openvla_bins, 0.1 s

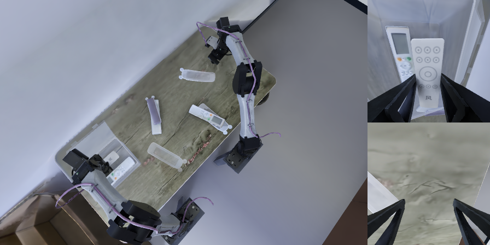R 196 -379 1068, -4 8 100, 64 -77 9, 88. L -373 201 855, -21 14 97, -68 -73 -4, 42. Camera 990, 0 -27 -96

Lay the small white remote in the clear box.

119 134 128 125 127 119 249 128 131 136 128 128 128 82
